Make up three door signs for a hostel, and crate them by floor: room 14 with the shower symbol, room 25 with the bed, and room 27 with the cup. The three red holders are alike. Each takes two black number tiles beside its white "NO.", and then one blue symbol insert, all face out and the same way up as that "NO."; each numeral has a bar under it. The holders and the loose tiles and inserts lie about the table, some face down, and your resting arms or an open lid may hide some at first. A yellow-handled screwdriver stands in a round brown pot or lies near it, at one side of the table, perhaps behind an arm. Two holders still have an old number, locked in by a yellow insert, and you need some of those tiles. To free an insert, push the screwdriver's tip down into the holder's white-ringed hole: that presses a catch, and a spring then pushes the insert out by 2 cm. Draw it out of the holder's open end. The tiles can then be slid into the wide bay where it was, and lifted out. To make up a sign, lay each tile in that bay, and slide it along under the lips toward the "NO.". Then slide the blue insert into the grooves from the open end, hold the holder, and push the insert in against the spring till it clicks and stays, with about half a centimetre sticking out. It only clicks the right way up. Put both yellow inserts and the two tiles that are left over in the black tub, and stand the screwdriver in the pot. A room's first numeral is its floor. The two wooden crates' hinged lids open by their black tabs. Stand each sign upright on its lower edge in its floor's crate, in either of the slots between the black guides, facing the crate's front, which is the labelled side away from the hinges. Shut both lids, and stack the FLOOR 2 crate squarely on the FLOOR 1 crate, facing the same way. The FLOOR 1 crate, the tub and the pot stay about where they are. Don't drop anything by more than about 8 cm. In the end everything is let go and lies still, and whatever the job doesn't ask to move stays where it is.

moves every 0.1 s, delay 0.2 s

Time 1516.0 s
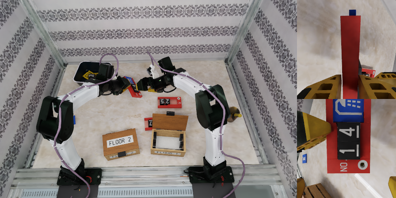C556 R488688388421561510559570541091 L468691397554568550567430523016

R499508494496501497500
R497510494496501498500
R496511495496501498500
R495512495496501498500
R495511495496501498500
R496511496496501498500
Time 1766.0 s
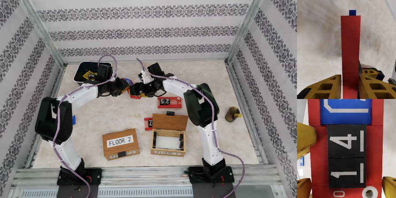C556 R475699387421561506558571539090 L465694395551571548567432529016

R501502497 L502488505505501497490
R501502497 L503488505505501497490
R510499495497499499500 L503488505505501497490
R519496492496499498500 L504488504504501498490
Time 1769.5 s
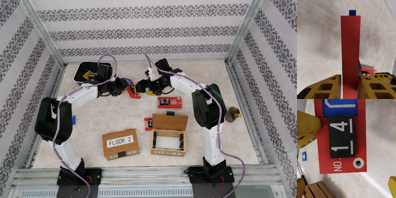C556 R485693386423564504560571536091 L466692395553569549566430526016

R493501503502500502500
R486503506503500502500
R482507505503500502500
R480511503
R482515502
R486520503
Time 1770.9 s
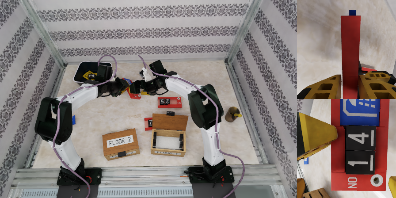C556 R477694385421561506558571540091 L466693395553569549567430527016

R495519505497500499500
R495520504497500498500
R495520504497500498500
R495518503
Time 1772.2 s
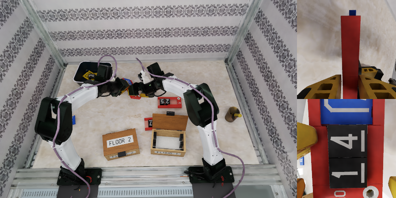C556 R475699386422562504559571538091 L466693395553569549567430527016

R501499500500500500484
R500498499500500501490
R500499499500500501490
R500498499500500501490
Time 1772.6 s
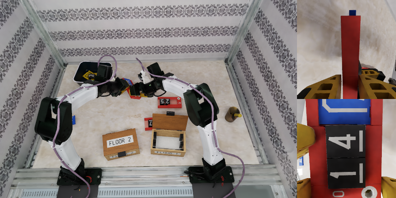C556 R475699387422563505560571538070 L466693395553569549567430526016

hold
hold
L500500500499500500522
L500500500499500500522
L500500500500500500517
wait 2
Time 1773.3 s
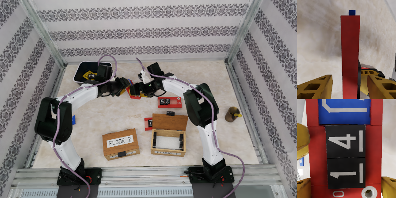C556 R475699387422563505560571537070 L466692395553569549567430526036

R500498500
R499497500 L494498494498500501500
R499496501 L488495488496500502500
R499496500 L481487481496500502500
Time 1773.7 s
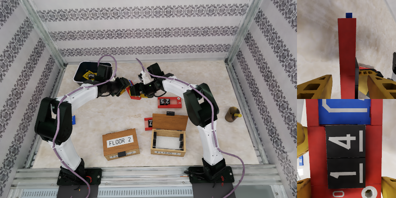C556 R476700386422563504560571537070 L466692395553569549566430526037

R499496500 L477484479496500502500
R500497500 L478486479496500501500
R500497500 L484497481494501501500
R500497500 L488503484495500502507
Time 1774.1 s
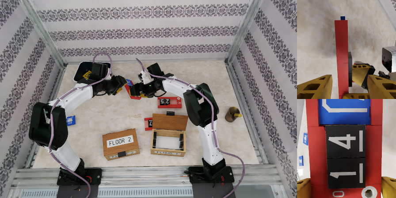C556 R476700387422563505560571537070 L462684393553568552566429525037

R500497500 L490506488495500502507
R500497500 L490503490497499502500
R500497500 L491504493497499501500
R500497500 L496509495497499501500
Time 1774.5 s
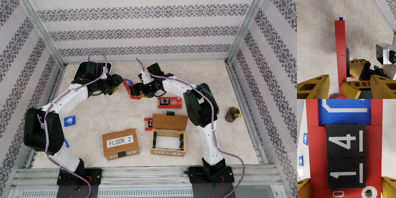C556 R476700387422563505560571537070 L459680390552567552567429524043

R500497500 L499515496495500501500
R500497500 L502518497495500501500
R500497500 L504519499495500501500
R500498500 L505521500495500501500
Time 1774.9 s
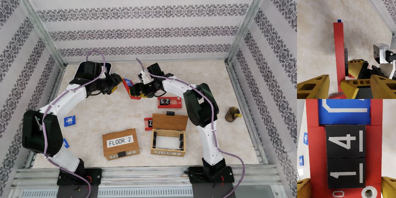C556 R475700386422563504559571537070 L458678390552566553566429523043

R500498500 L504521501495500501500
R500498500 L503521501495500501500
R500498500 L503521501495500501500
R500498500 L503521500495500501500
R500498500 L503521500495500501500
L503521500495500501500
R500498500 L503519499495500501500
L502513499497500501500
R500498500 L501504500
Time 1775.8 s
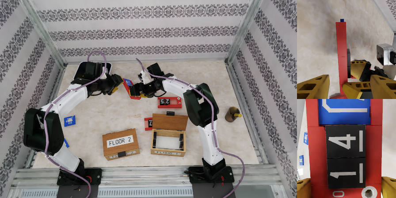C556 R475700386422562504559571537070 L459683390552568551567430525043

hold
hold
hold
hold
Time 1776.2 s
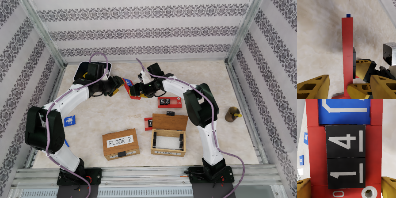C556 R475699386422562504559571538070 L459684390552569550567431526043

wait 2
L504504505500499499500
L509507509
L512512511
L512513511
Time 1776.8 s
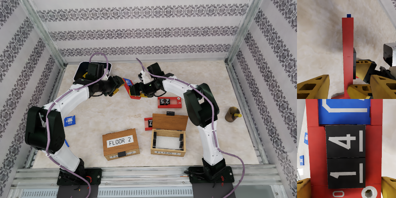C556 R475699386422562505559571538070 L460685391553569550567430526043

L509509511501499499500
L507505510
L504502508
L504502507501499500500
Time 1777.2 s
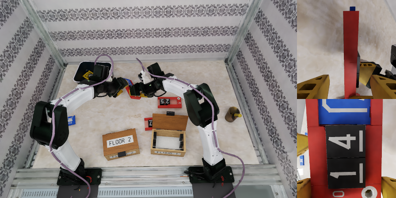C556 R475699386422562505559571538070 L464690392554569548566430527043

L503503507
L503506507500500501500
L504505507
L504502507
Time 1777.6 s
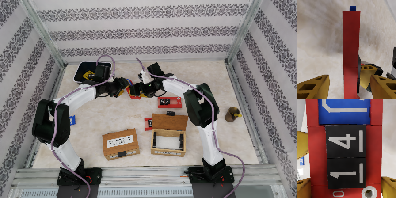C556 R475699386422562505559571538070 L465691393554569548566430527043

L503497507
L501495507
L500494507
L500495506
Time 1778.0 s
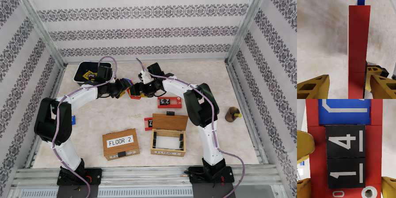C556 R475699386422562505559571538070 L466694393554570547567431527043

L500495506
L500495506
L500495505
L500494505
L501494504
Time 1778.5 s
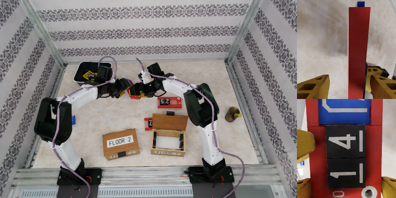C556 R475699386422562505559571538070 L466694393553570547567431527043

L500496503
hold
hold
hold
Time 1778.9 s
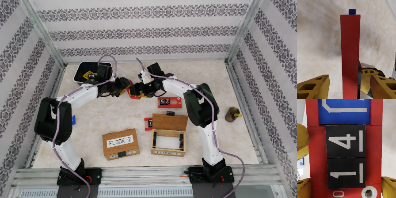C556 R475699386422562505559571538070 L466692395553569549567430526043

hold
L500501500499500500465
L500500500499500500465
L500500499499500500482
L500500499499500500493
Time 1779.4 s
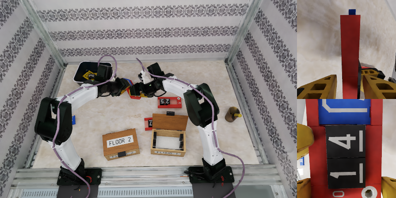C556 R475699386422562505559571538070 L466692395553569549567430526021

L499500499499500500493
L499500499499500500493
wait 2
R500501500500500500522
R500501500500500500522
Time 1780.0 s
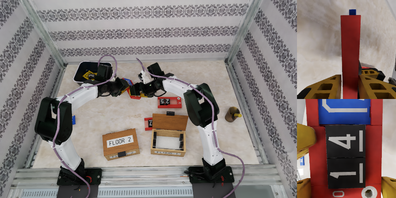C556 R475699386422562505559571538070 L466692395553569549567430526016

R500501500500500500515
R501502499 L501496501
R501503499 L502495502
R501503499 L502495502
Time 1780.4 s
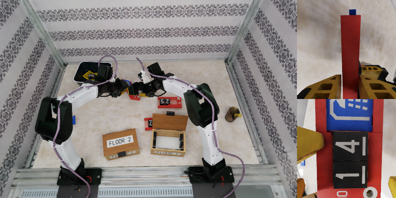C556 R475698387421561505558572538091 L466694394552571547567432528016

R510500496498499498500 L501495502
R519497494497498498500 L501495502
R527490492496499497500 L501495502
R532486492496500497500 L501495502
R531488491495500497500 L501495502
R523495489495499497500 L501495502
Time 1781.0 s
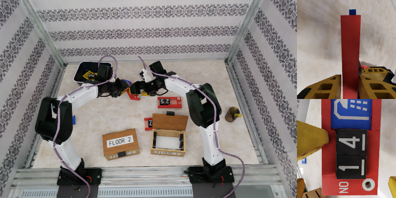C556 R480693387421561506558571540091 L466694394552571547567432528016

R519502490494500497500 L501496502
R516506491493501497500 L501496501
R514507492494502497500 L501497501
R508509493494501497500 L501498500
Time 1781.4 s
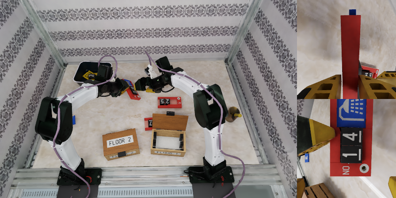C556 R485689387421561507558571540091 L466693395552571548567431528016

R503510492495500497500 L500498500
R499513492495500497500 L500498500
R497514493495500497500
R496516493495500497500
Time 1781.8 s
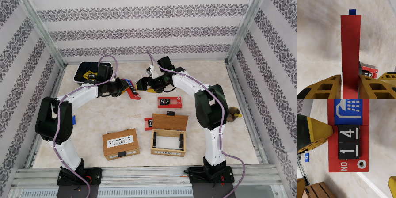C556 R486689387421561507559571539091 L466693395553570548567431527016

R495516493495500498500
R495516494495500497500
R497516495495500497500
R498515496495501498500
R498515497495501498500
R499515497495501497500
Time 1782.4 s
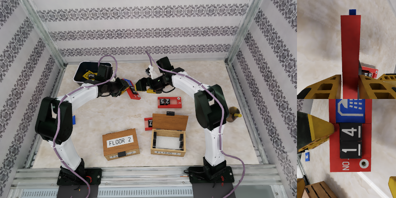C556 R485689386421561506558571539091 L466693395553570548567431527016

R499515497496500498500
R499515497497500498500
R500514498497501498500
R501513500497501498500
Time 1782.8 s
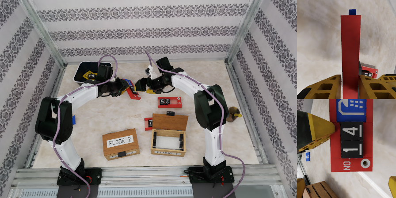C556 R485689386421561506558572538091 L466693395553570548567431527016

R500509502
R501506502
R501501502
R501498502
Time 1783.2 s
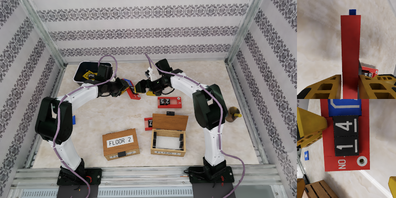C556 R485693385422563503560572535091 L466693395553570548567431527016

R501498502
R501498502
R500498502
R500498501
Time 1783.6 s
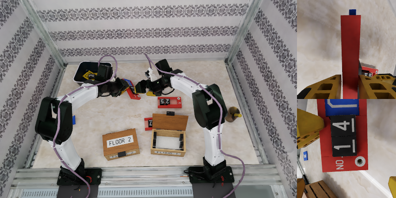C556 R485693385422563504560572535091 L466693395553570548567431527016

R500498501
R500498501
R500497501
R500498501
R492500504502500502500
R485502507503500503500
R480507506503499503500
R479513503
R482513502
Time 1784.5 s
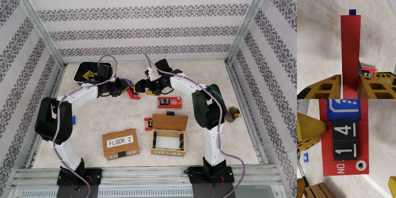C556 R483693386421561505559572537091 L466693395553570548567431527016

R486510503500500501500
R491506503
R492506503
R492506502499499500500
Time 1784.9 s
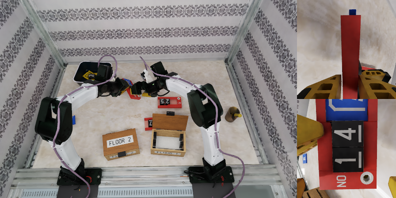C556 R479696386421561504558572537091 L466693395553570548567431527016

R490508500
R489509500
R491506500
R492501502
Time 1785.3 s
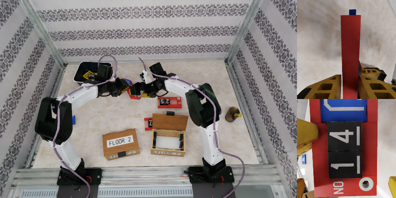C556 R477699386421561504558573537091 L466693395553570548567431527016

R495499503
R496499503
R496499503
R496500503
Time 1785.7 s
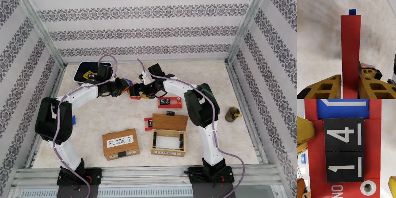C556 R476700385421561503558573537091 L466693395553570548567431527016

R496499502
R497499501
hold
hold
hold
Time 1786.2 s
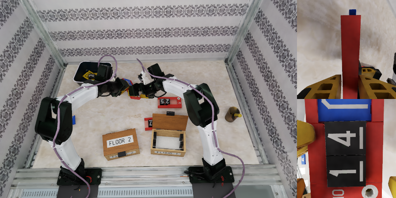C556 R475700386421561503558573537091 L466693395553570548567431527016

hold
hold
R500501500500500500469
R500501500500500500469
R501501501500500500484
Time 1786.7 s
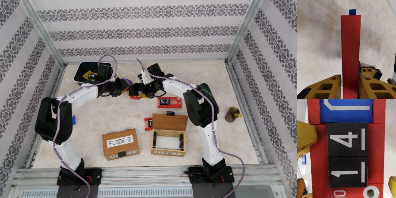C556 R475699386421561503558573537076 L466693395553570548567431527016

R500500500500500500490
R500500500500500500490
R500500500500500500490
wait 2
L500501500500500500522
L500501500500500500522
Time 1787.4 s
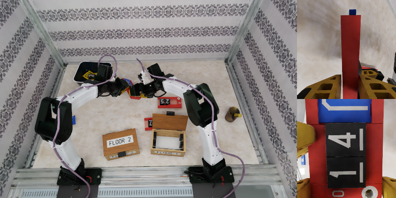C556 R475700386421561504558573537070 L466693395553570548567431527016

L500501500500500500515
R500495499 L499505498
R500494499 L498507498
R500494499 L498506498
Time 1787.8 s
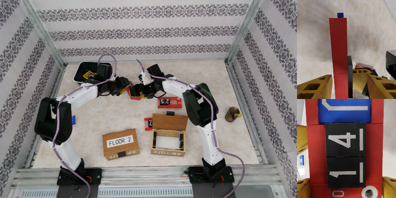C556 R475701386422562503559572536070 L466691395554569549566430526037

R499494499 L492503492497500502500
R499494499 L486500485495500502500
R500494499 L480492478495500502500
R500494499 L476487475495500503500
R499495499 L476492474495500504500
R500495499 L482505476493501504500
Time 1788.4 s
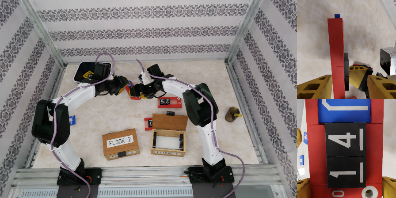C556 R475701386422562503559572536070 L463684393554567551565428525037

R500495499 L485512481493501505508
R500495499 L485515485493500505508
R500495499 L485513488494499505500
R500495499 L488512489495499504500
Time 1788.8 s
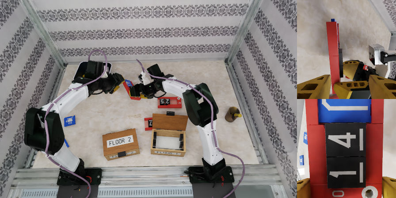C556 R475701386422562503559572536070 L460679391553567552565429525044

R500495500 L493515491495500504500
R500495499 L496520493495501504500
R500495499 L498523494495501504500
R500496499 L500525495495501504500
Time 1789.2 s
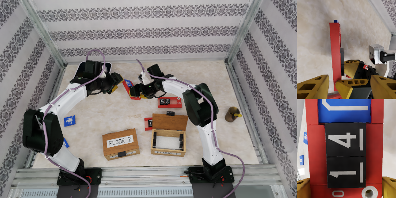C556 R475701386422562503559572536070 L459678390553567553565428525044

R500498499 L502527497495501504500
L501527497495501504500
R500502499 L500527497495501504500
R500502499 L500527497494501504500
